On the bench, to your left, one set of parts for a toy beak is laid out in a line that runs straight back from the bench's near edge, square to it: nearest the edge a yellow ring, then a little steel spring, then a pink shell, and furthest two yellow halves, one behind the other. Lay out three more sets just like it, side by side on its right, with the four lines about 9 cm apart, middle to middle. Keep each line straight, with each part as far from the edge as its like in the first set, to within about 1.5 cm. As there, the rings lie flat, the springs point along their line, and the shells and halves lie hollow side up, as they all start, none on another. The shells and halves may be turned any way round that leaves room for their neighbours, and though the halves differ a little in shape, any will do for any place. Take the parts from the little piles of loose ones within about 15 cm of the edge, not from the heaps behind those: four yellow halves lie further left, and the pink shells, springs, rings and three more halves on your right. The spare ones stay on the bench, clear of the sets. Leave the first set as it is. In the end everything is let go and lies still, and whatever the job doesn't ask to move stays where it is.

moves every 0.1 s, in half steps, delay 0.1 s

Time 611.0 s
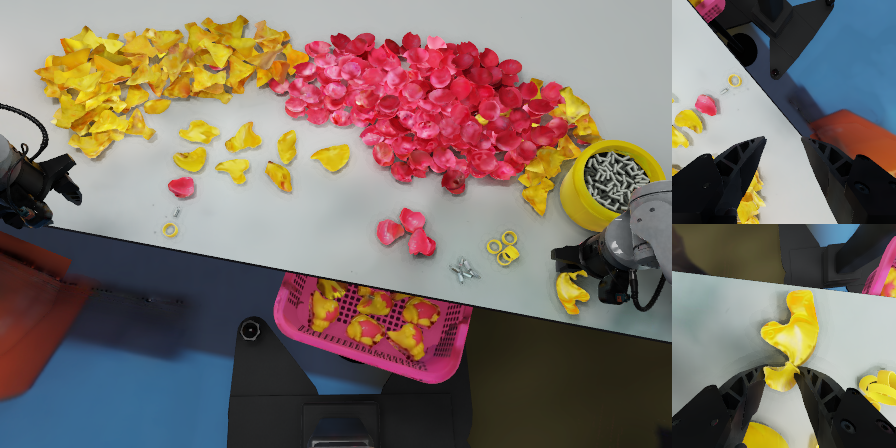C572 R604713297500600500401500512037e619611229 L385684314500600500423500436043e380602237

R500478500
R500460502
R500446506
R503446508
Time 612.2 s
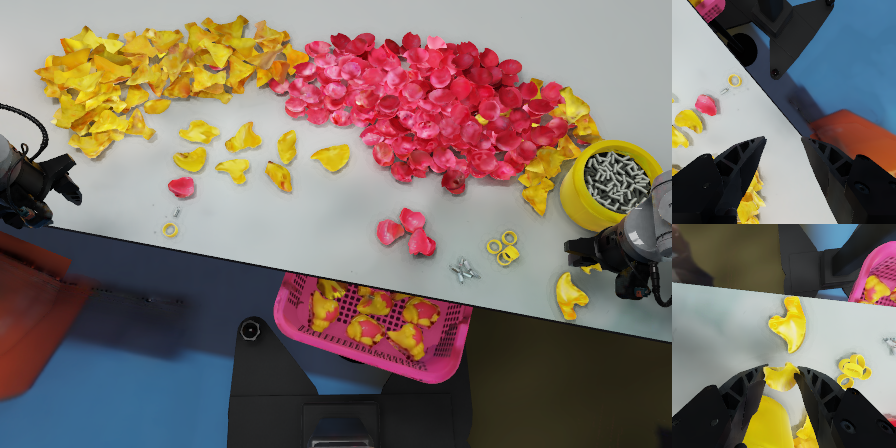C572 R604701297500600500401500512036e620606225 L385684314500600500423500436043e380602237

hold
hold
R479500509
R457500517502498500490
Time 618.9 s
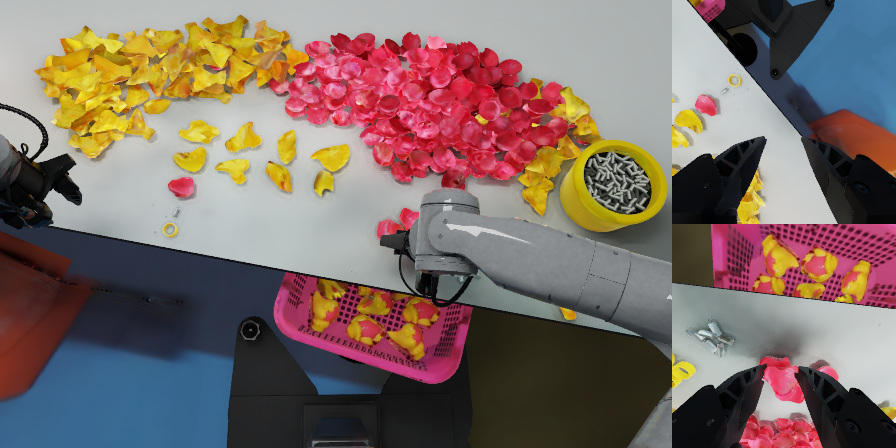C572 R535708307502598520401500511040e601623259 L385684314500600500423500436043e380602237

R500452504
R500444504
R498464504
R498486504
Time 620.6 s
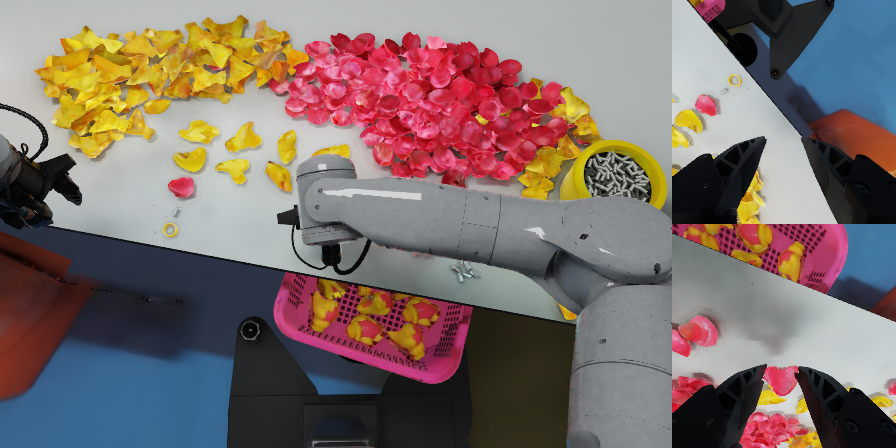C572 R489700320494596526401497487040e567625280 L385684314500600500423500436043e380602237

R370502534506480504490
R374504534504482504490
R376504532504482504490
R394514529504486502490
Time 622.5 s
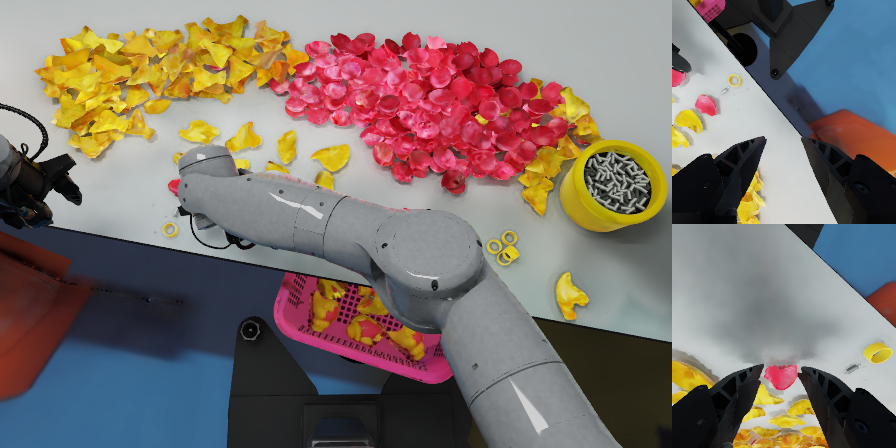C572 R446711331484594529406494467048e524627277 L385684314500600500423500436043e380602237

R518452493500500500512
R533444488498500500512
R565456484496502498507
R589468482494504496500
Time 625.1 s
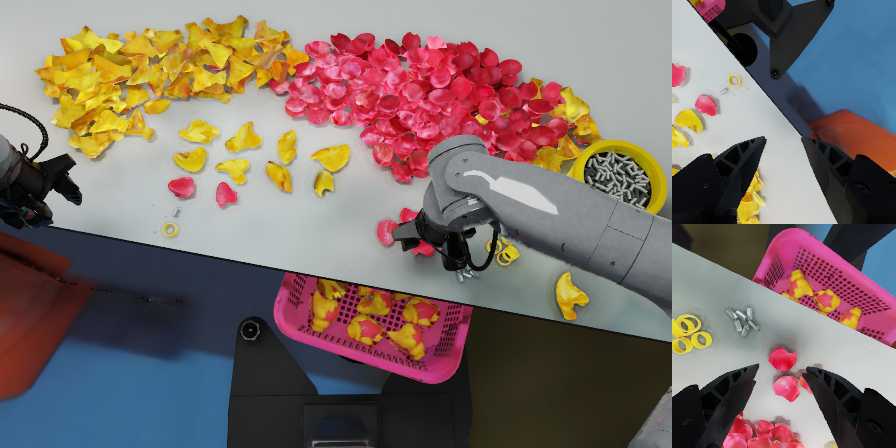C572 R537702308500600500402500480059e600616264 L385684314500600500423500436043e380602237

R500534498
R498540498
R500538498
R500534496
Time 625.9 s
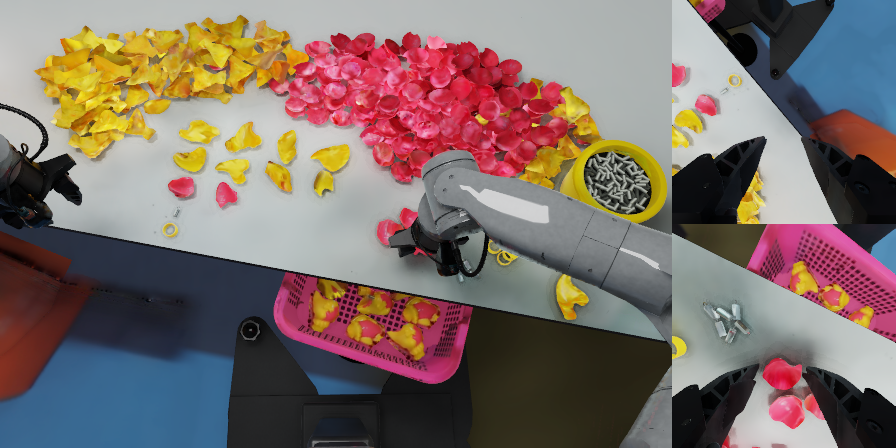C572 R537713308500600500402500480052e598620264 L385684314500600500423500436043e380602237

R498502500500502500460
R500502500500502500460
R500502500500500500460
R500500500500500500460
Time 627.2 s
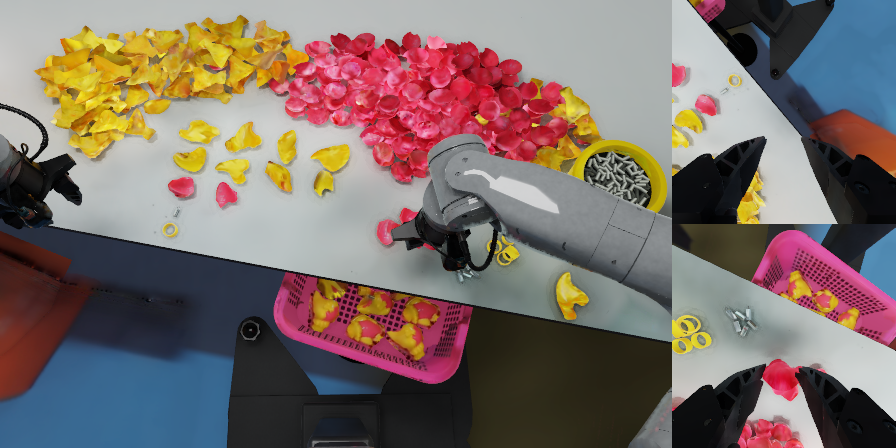C572 R537701308500600499402500480042e600615264 L385684314500600500423500436043e380602237

hold
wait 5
R478500507
R459500513
R433500520
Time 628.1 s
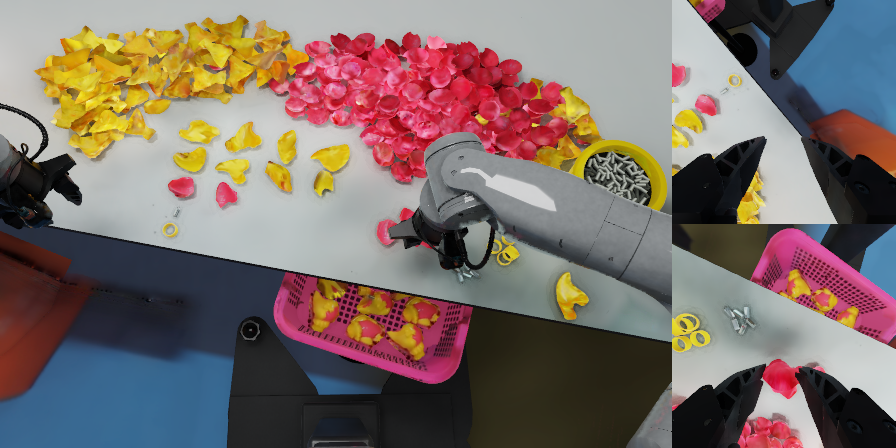C572 R535701308500600499402500481042e597614266 L385684314500600500423500436043e380602237

R421500523502500502490
R402498528
R392498533502502502490
R378498536504502502490
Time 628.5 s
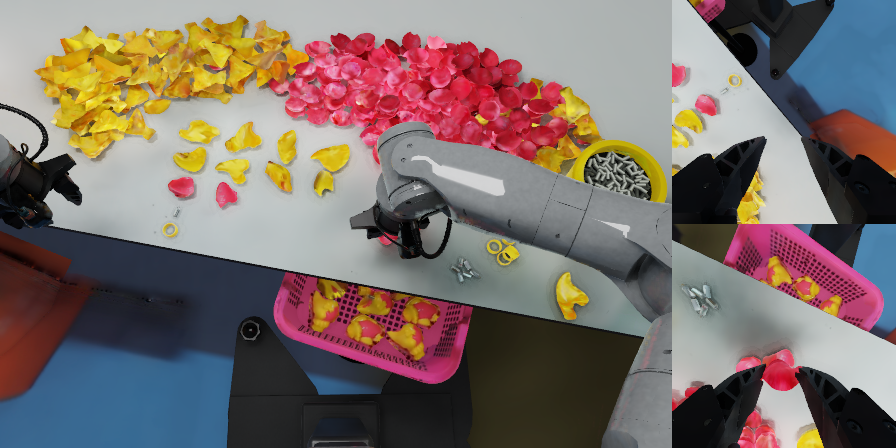C572 R518701313499600500402499481042e585616275 L385684314500600500423500436043e380602237

R374498536
R370500534502500504490
R372500536
R378502532502502502490e379498518
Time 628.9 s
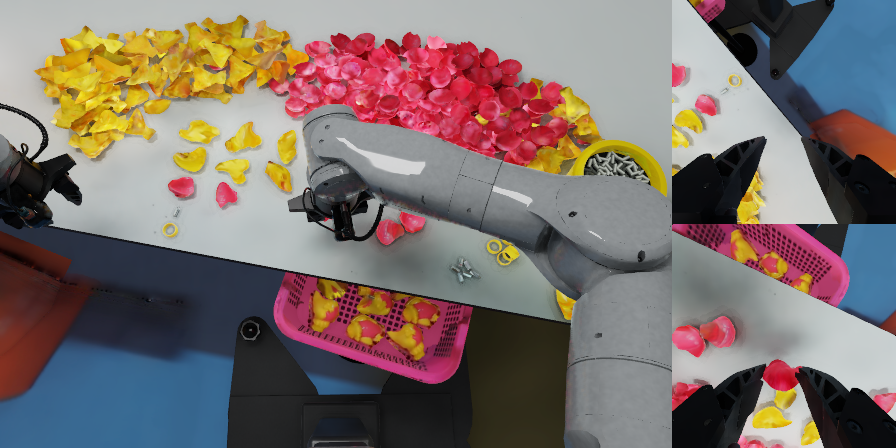C572 R494701321498600503402499482042e563619283 L385684314500600500423500436043e380602237

R384504529
R406514528504500502490
R421526521
R452542509
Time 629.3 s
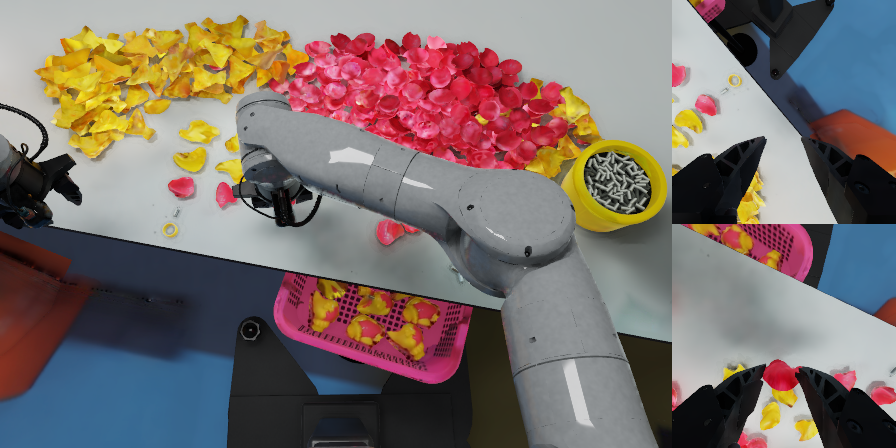C572 R473702327497600505401498483042e541619284 L385684314500600500423500436043e380602237

R470550502
R490544499
R496534496
R500518498498500500514
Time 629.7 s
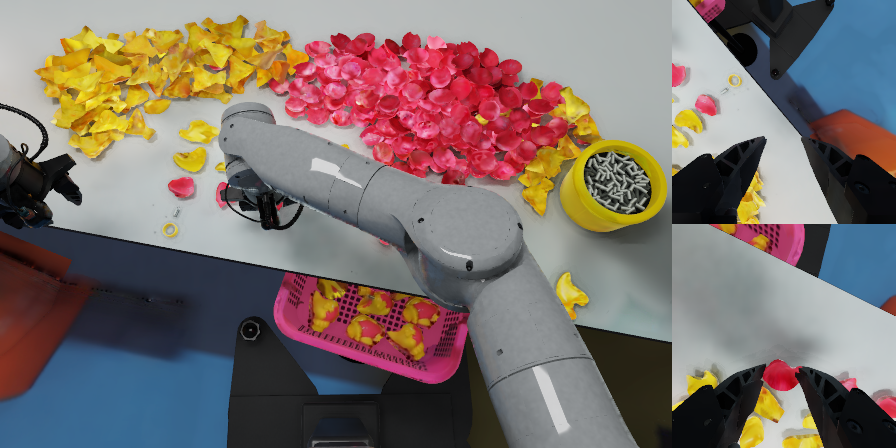C572 R467710328497600505401498483042e532623281 L385684314500600500423500436043e380602237

R498510496498500500508
R498504496500500500506
R498502496
hold
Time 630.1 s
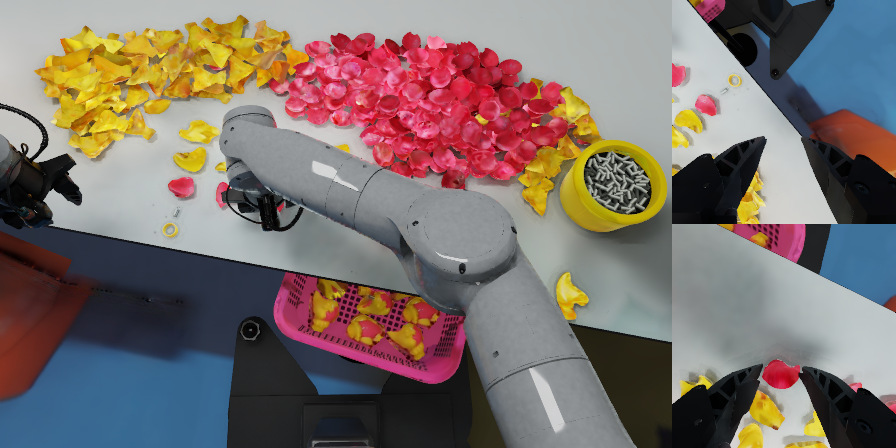C572 R467712328497600504401498484050e531623281 L385684314500600500423500436043e380602237

hold
hold
R500484500
R500468500
R508450499500508502510
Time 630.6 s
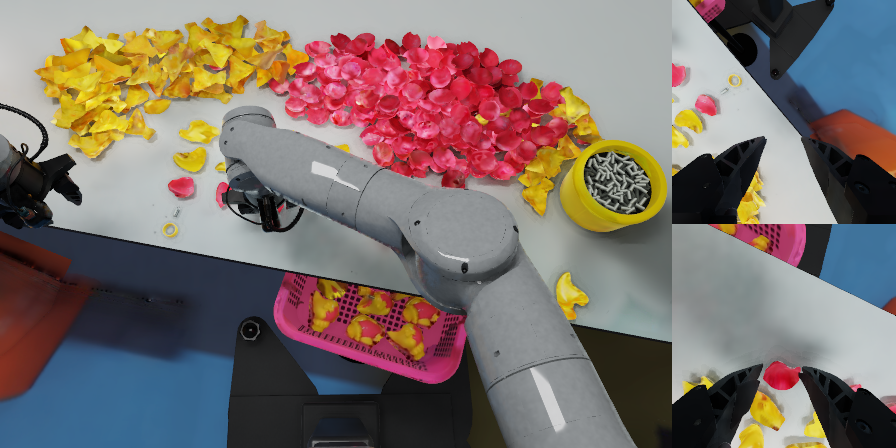C572 R468711327498600504401498483050e532623281 L385684314500600500423500436043e380602237

R520446497500514502510
R544454493500524500507
R559466488500534500500
R581482483498546500500
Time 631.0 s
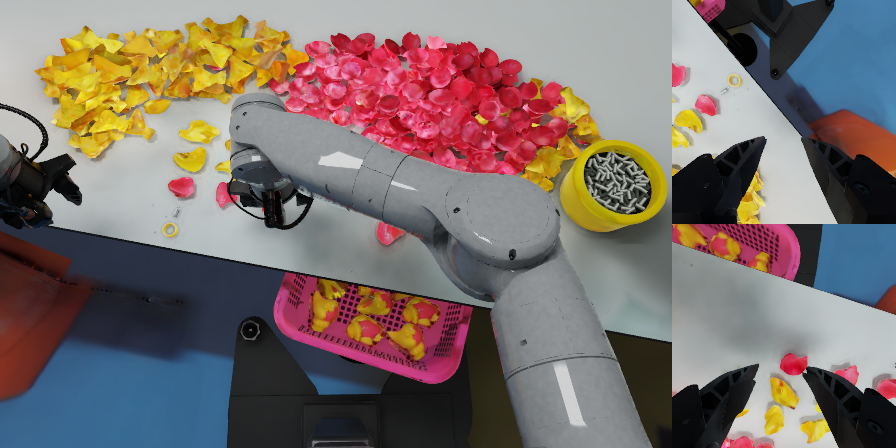C572 R474702326498600504400498498059e542620284 L385684314500600500423500436043e380602237

R593492478498556500500
R597500476496560500500e596490496
R595502474496562500500e590488490
R603500481498562500500
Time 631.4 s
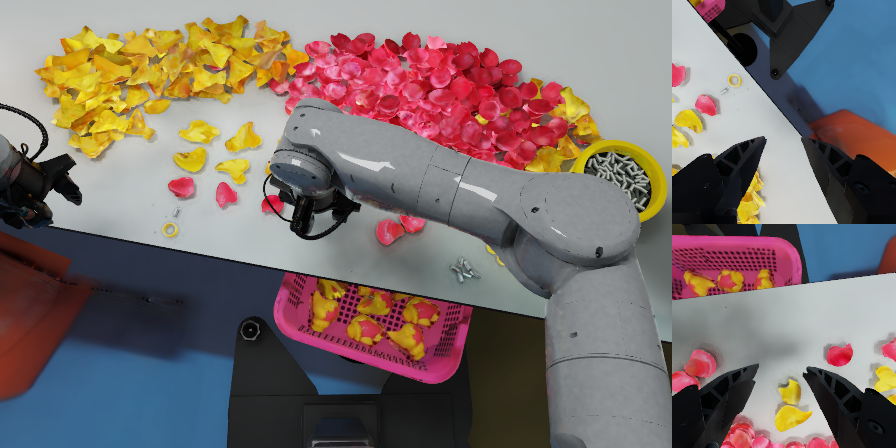C572 R490701322499600502406499533060e558620284 L385684314500600500423500436043e380602237

R603502475498562500500
R595504476498554500500
R585504475496544502500
R567502482498532502500e559484476
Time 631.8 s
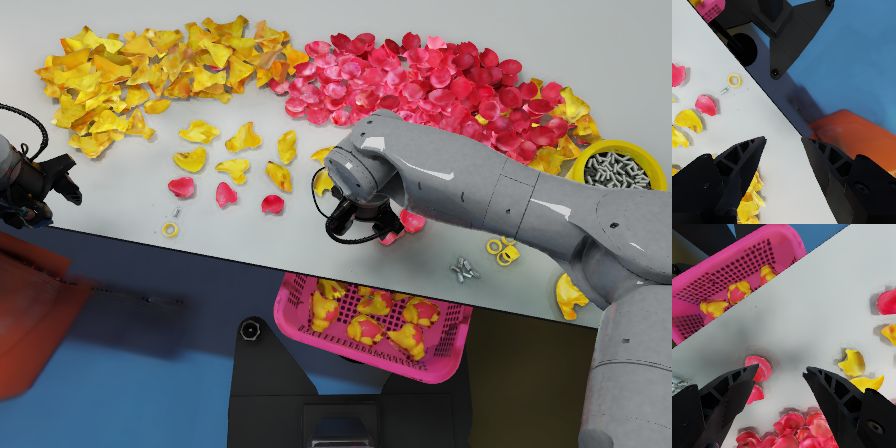C572 R513702317501600501432500573060e577619278 L385684314500600500423500436043e380602237

R553502487500522502500e545478483
R530498496500510500500
R510498501
R498496502
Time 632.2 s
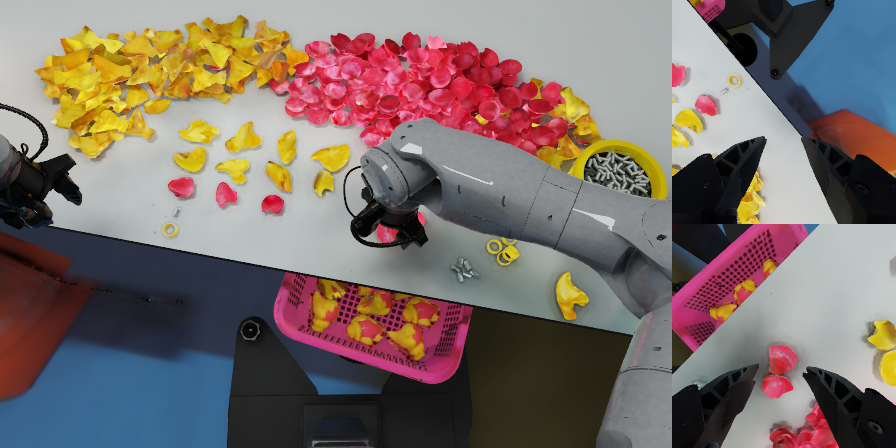C572 R521702315500600500442500582060e585617275 L385684314500600500423500436043e380602237

hold
hold
R498510500
R500520502
R500534500
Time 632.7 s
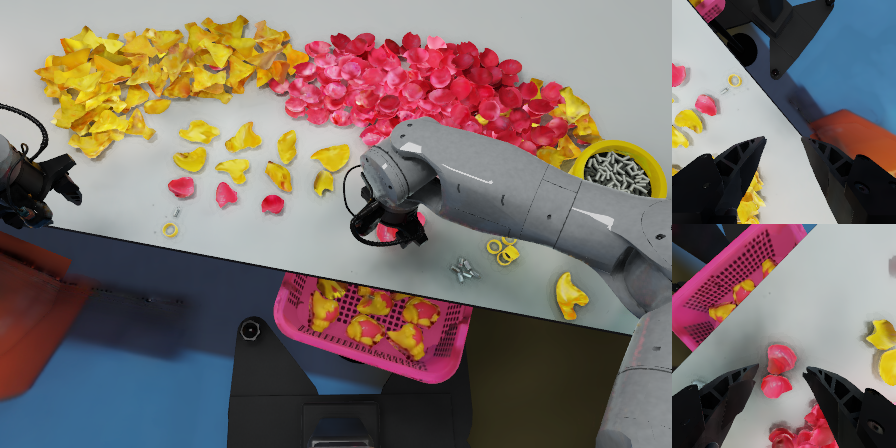C572 R521703315500600500442500582060e585617275 L385684314500600500423500436043e380602237

R500540500
R500538498
R502534498
R500526498
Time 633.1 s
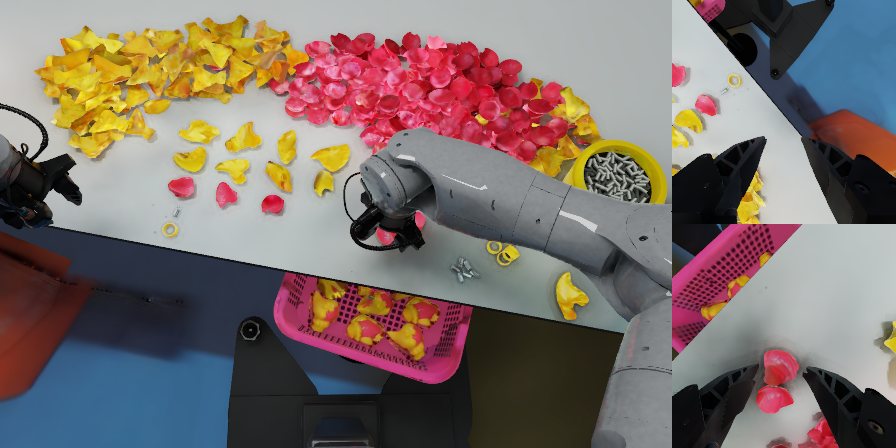C572 R521710316500600500442500582060e583620275 L385684314500600500423500436043e380602237

R500520498e494498504
R498510500500500500460e496494504
R502502504502500498460
R500498502502500500460
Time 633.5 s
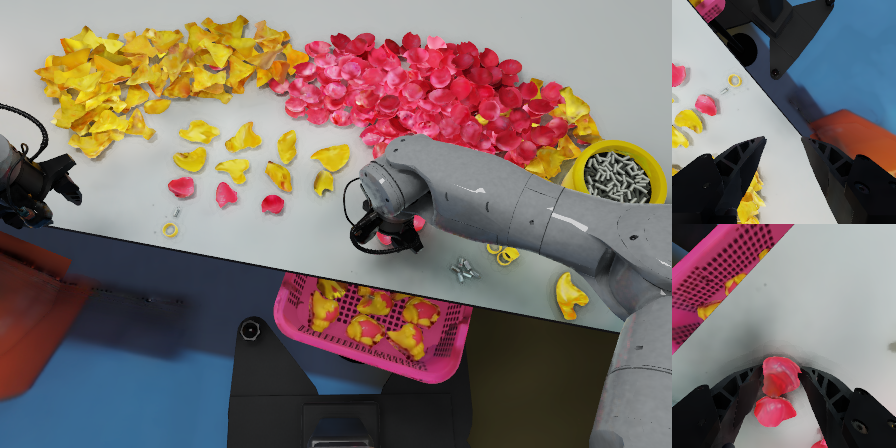C572 R521713315500600499442500582045e582621275 L385684314500600500423500436043e380602237

R500500500500500500460
R500500502500500500460
R500500502500500500460
R498488500
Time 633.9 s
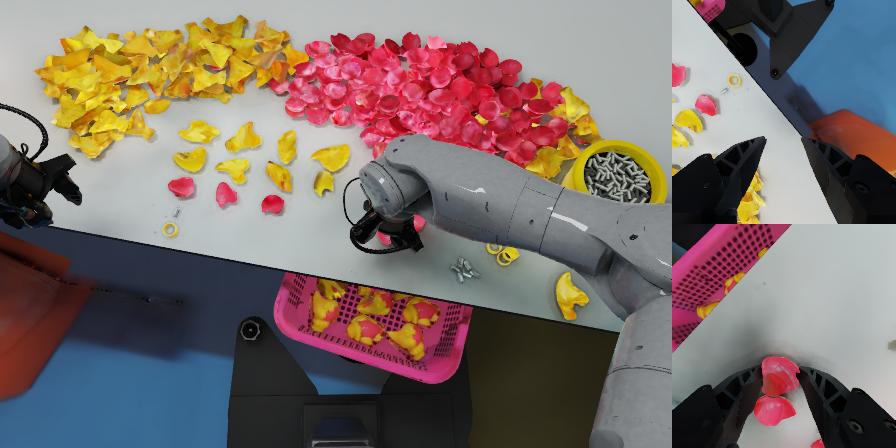C572 R521713315500600500442500582043e582620275 L385684314500600500423500436043e380602237

R500478500
R500462502
R500452502
R498450504
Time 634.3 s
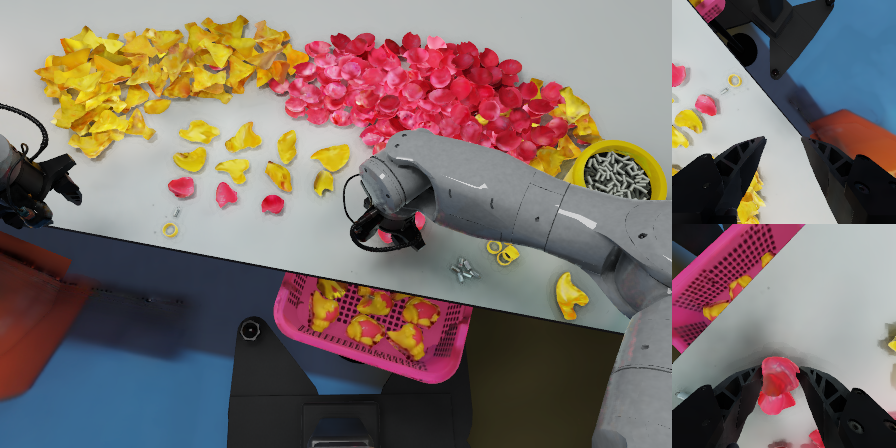C572 R521708315500600499442501581043e583618275 L385684314500600500423500436043e380602237

R500454504
R500472504
R500488502
hold
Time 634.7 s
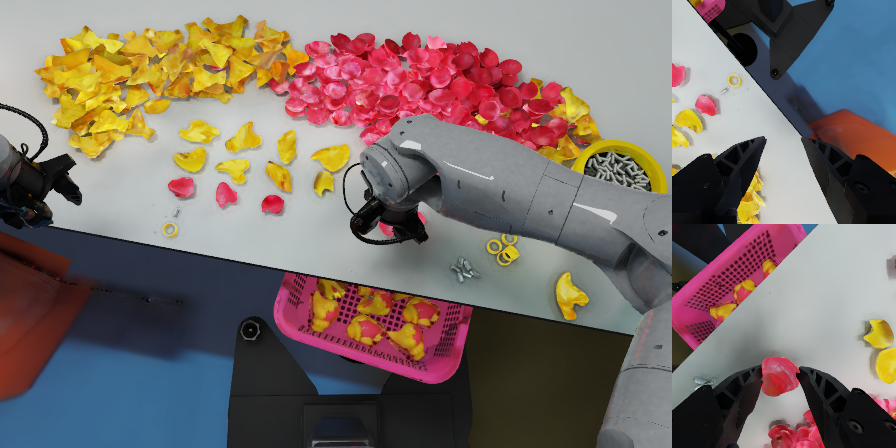C572 R521701315500600500442500581043e585615276 L385684314500600500423500436043e380602237

hold
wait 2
R480500505
R461500511500498500490
R437500516500496500490
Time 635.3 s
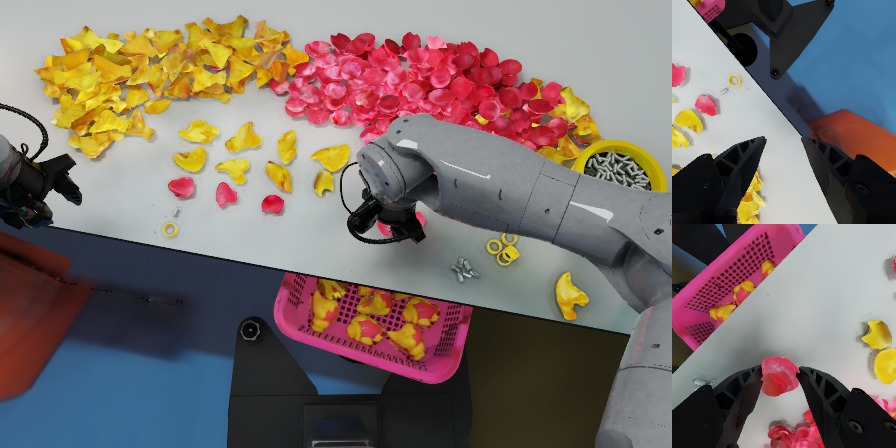C572 R519701316500600500442500581043e582615277 L385684314500600500423500436043e380602237

R427500519500494500490
R415500521500494500490
R413502522500494500490
R419508519500494502490
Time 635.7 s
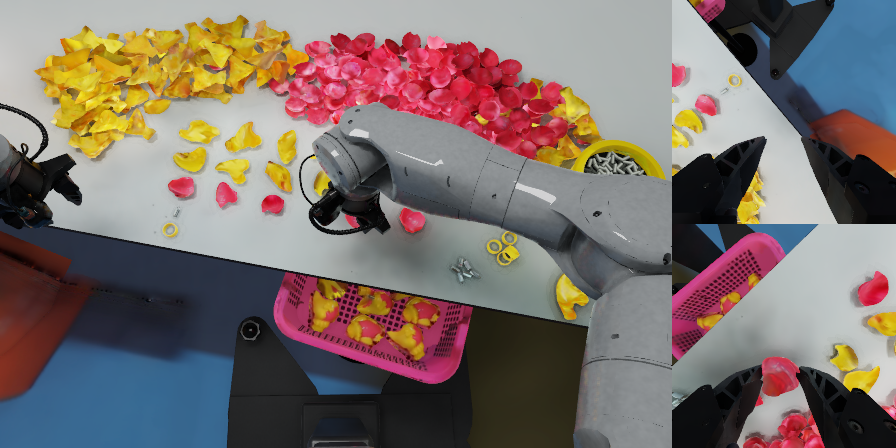C572 R504701320500600500439500579043e570616282 L385684314500600500423500436043e380602237

R431516516500494502490e429498515
R447524513e439500510
R461528513
R474536508
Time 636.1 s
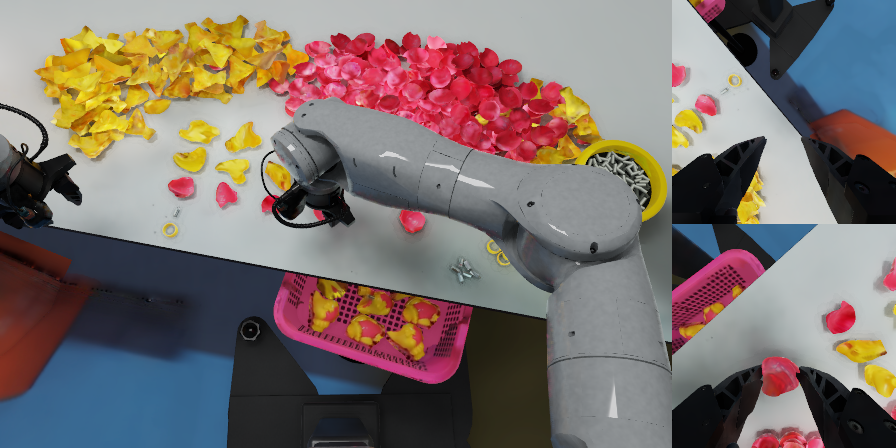C572 R492704323499600500437500578043e557617284 L385684314500600500423500436043e380602237

R486544501
R496540498
R498532496
R500518498500498498514
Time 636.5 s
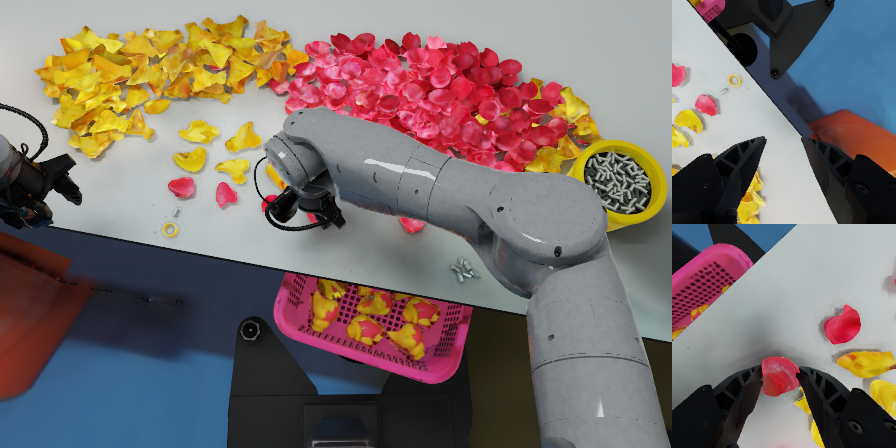C572 R489711324499600500437500578043e551620284 L385684314500600500423500436043e380602237

R500510498500498498508
R500504498500498500506
hold
hold
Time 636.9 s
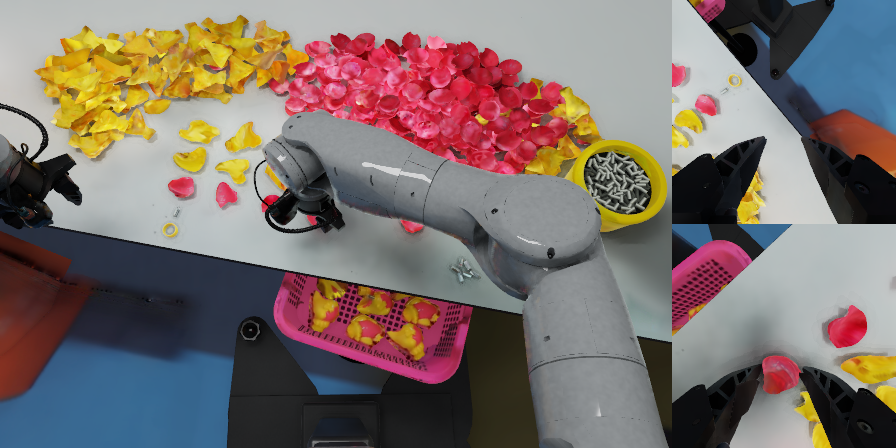C572 R489712324500600500437500577051e551621284 L385684314500600500423500436043e380602237

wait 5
R500486500
R500470500
R508450497500510500467
R518440495500520502467
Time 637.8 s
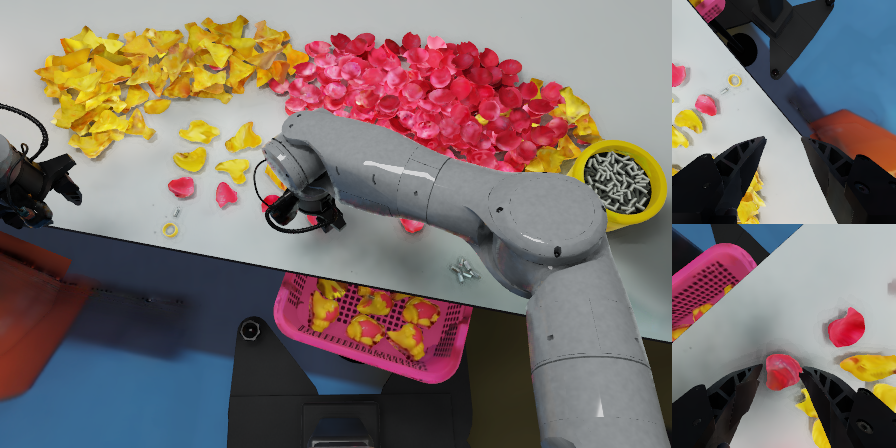C572 R489709323500600500437500578044e553620284 L385684314500600500423500436043e380602237

R539450483498534504480
R556464474498546504500
R566480466498554506500
R566490464499558508500
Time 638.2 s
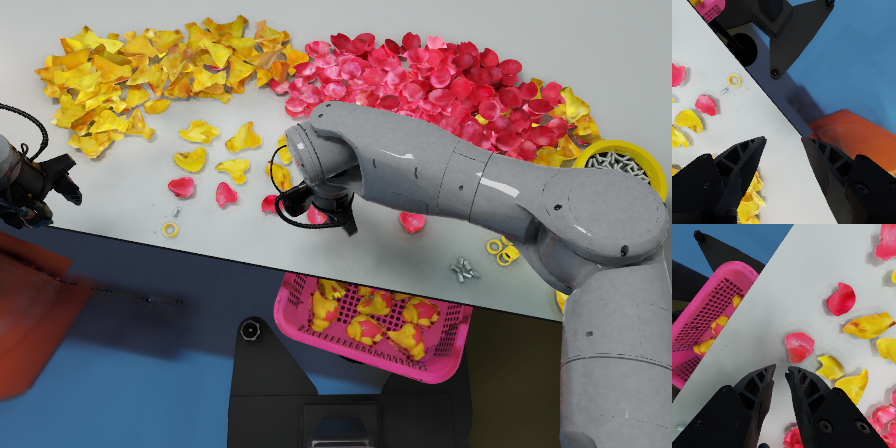C572 R498701319498600499461500592018e565617283 L385684314500600500423500436043e380602237

R566500462497560508500
R562502464496560506500
R558502464498560506500
R570498473504564502500e550376495
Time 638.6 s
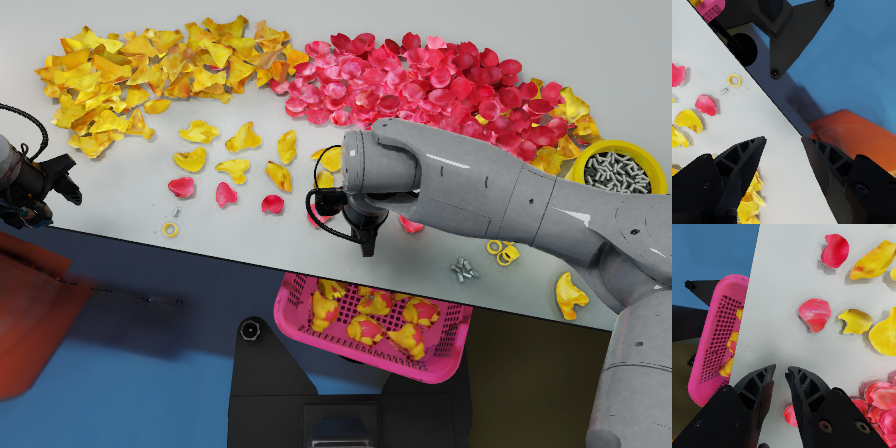C572 R508701312491600498500502600018e581617277 L385684314500600500423500436043e380602237

R586496470504576500500e559394480
R606500463502590500500e579432457
R615502457502596498500e594468436
R619502450502600500500e599488424
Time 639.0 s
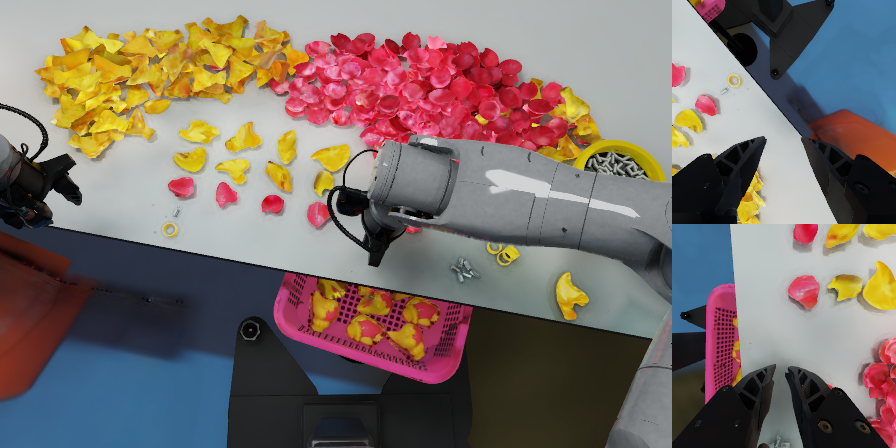C572 R514701309486599503526501597018e587606276 L385684314500600500423500436043e380602237

R617504444500598500500e595494416
R613504443500594500500e587496414
R605502443502584500500e577498413
R583502451502566502500
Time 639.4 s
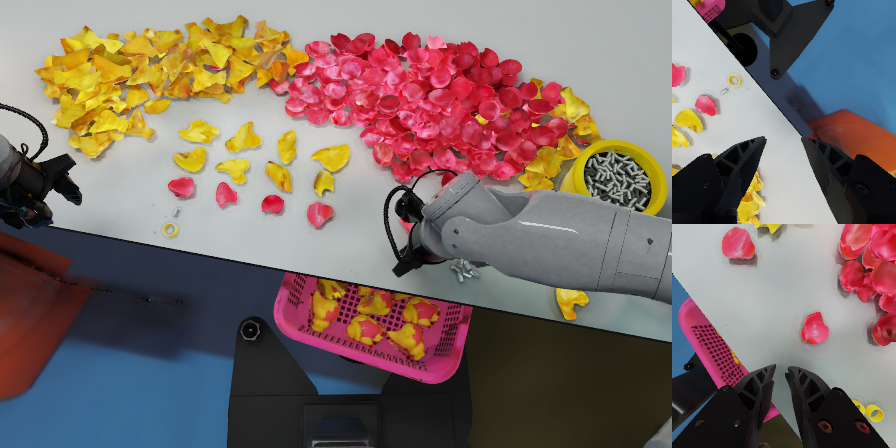C572 R534701301490599514580499560018e604604261 L385684314500600500423500436043e380602237

R567502458502556504500
R569504457502552502500
R558504464502538502500
R544502471502526502500
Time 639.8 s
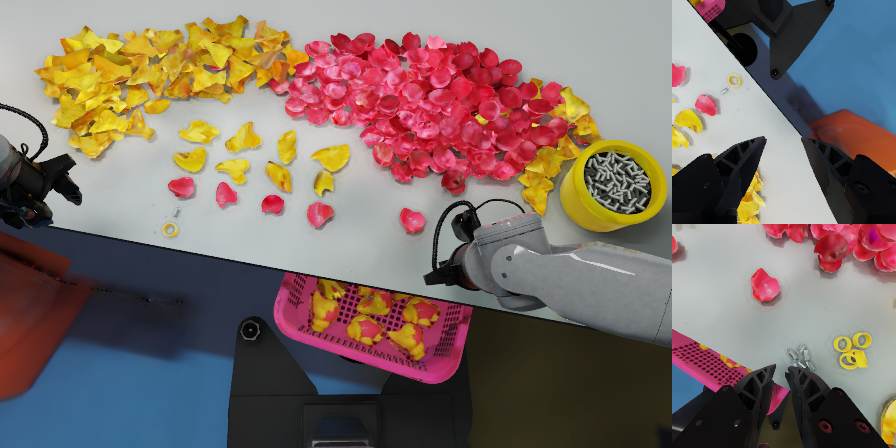C572 R548702294495598519596500527018e613604247 L385684314500600500423500436043e380602237

R523500485502514500500
R508500494
hold
hold
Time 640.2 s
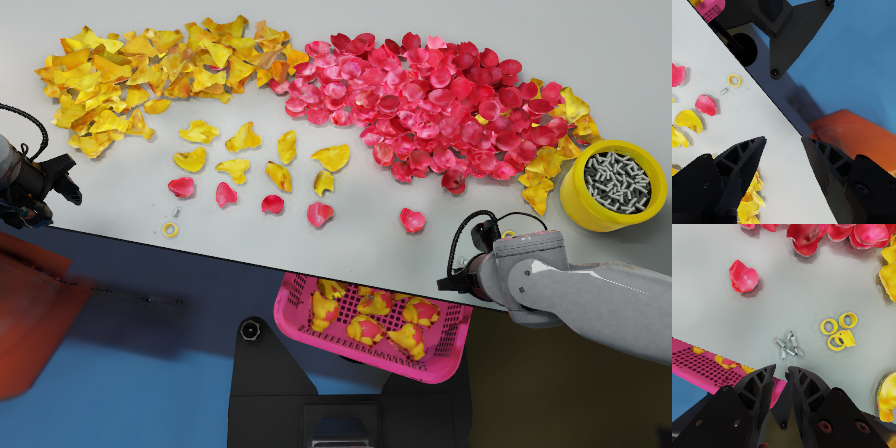C572 R553702290497598521599500516018e616604241 L385684314500600500423500436043e380602237

hold
R500512500
R502524502
R502536504
R500540506
R498538506
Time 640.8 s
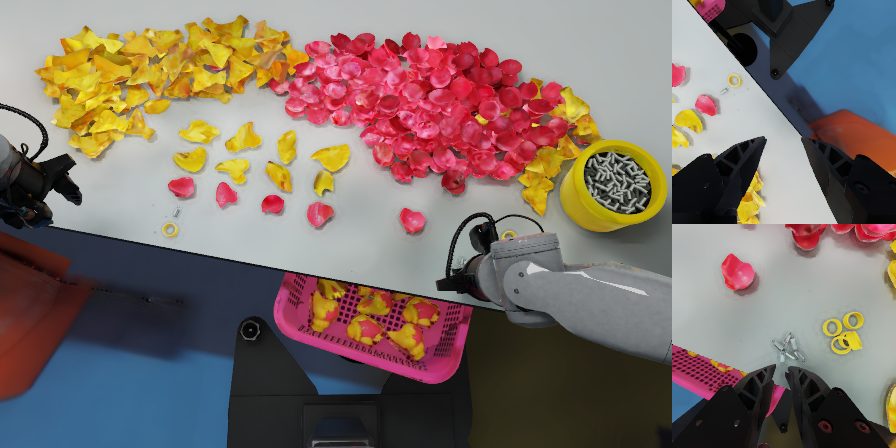C572 R554706291497598521599500516018e615605242 L385684314500600500423500436043e380602237

R498534504
R498526504
R498520502
R498510502498498500483
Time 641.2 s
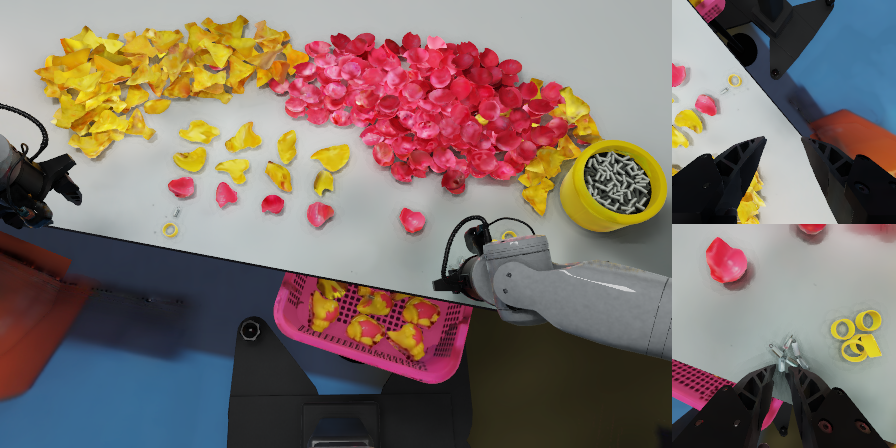C572 R554713292497598521599500515018e613608246 L385684314500600500423500436043e380602237

R500502500498498500483
R500500500500500500495
R498500500500500502495
R498500500500500502495
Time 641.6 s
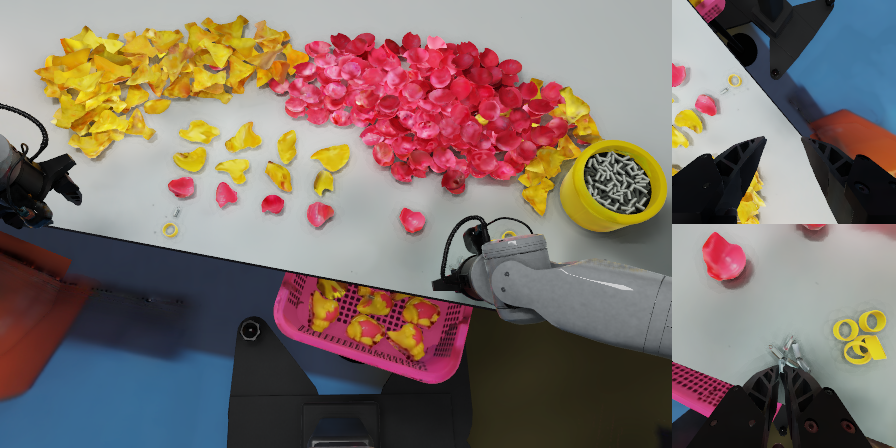C572 R554714292497598521599500516006e613608246 L385684314500600500423500436043e380602237

R500488500
R500476500
R500460504
R498448506
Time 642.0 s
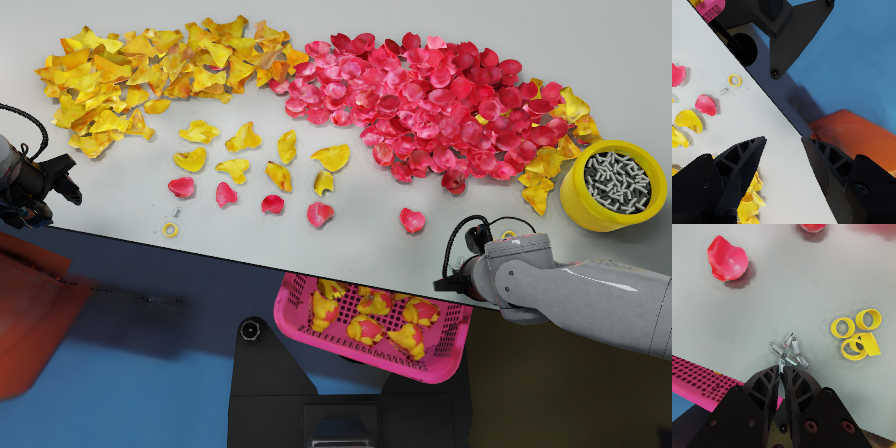C572 R554711291497598520599500516006e614607245 L385684314500600500423500436043e380602237

R499446508
R499450508
R498470506
R498488506e501506492
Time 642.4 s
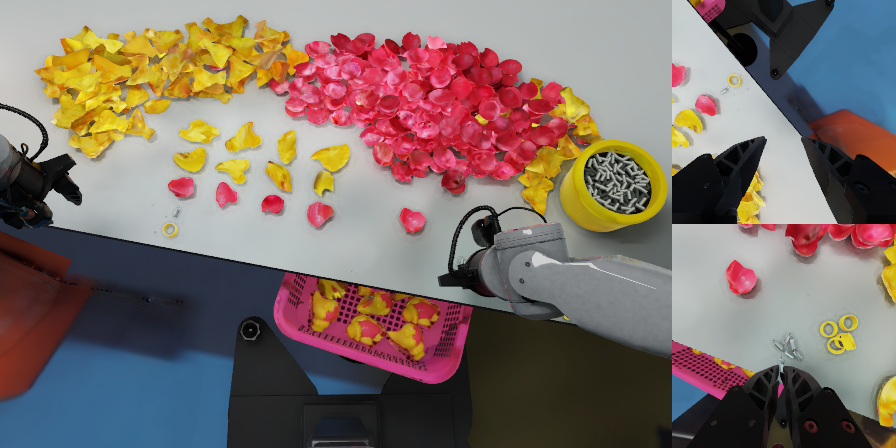C572 R554702292496598520599500516006e616604241 L385684314500600500423500436043e380602237

Re502510496
hold
hold
hold
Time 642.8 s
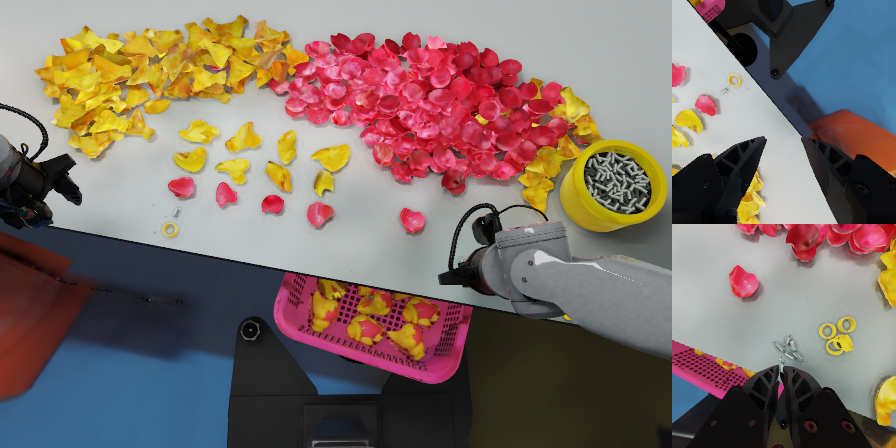C572 R554701292496598520599500516006e616605241 L385684314500600500423500436043e380602237

hold
R478500505
R457500511502502500495
R433500516502504502495
R419500517500504504495
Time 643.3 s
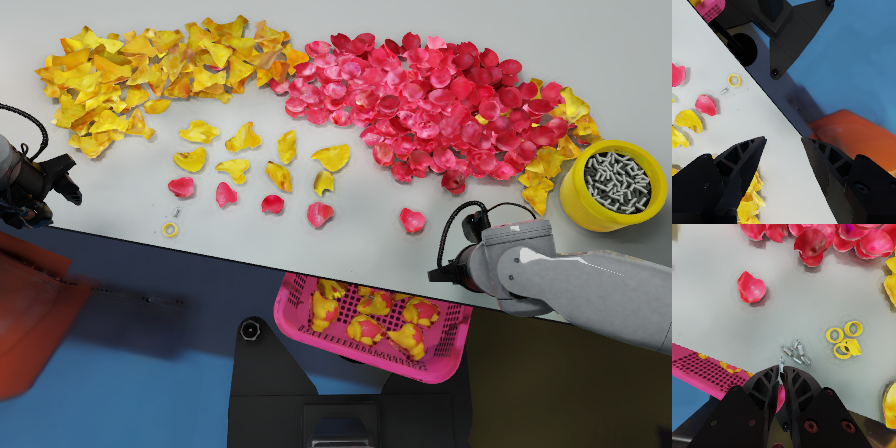C572 R548701294497598521599500514006e613606246 L385684314500600500423500436043e380602237

R401500524502504506495
R388500527502506506495
R378500528502508506495e423548581
R372500530504510506495e413554574
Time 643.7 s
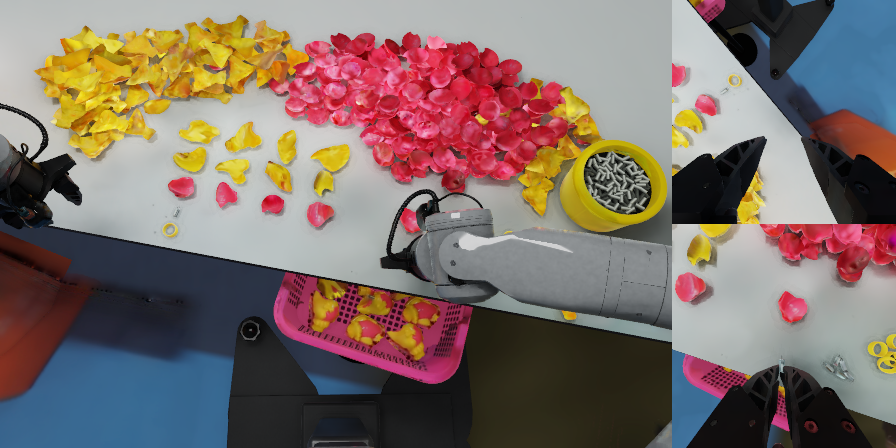C572 R529701299495597523600503509006e602610262 L385684314500600500423500436043e380602237

R365504525503512508495
R365502525503512508495
R370500528503512508495
R370500528505512508495
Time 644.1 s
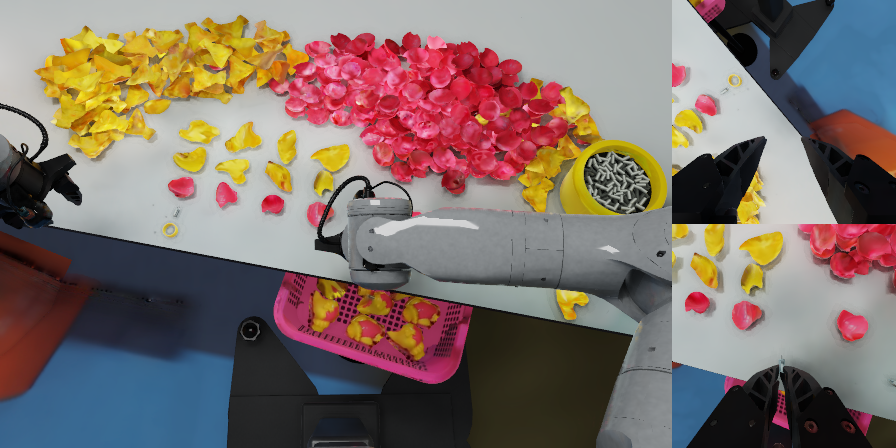C572 R503701305493596526600507500006e583619275 L385684314500600500423500436043e380602237

R370500528505512508495
R369500526505512508495
R369500526505512508495
R369502526502512506495
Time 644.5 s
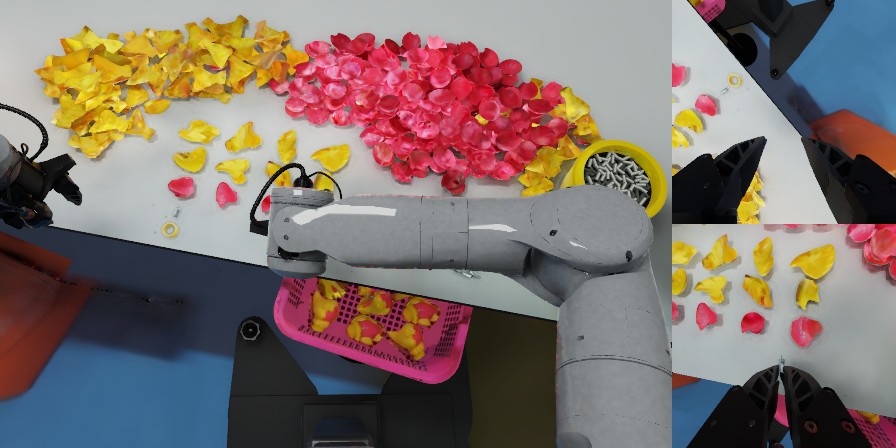C572 R477701311491595531599512491006e560623282 L385684314500600500423500436043e380602237

R373502526502510506495
R377504526502510506495
R393516521502508504495
R409528516502506504495
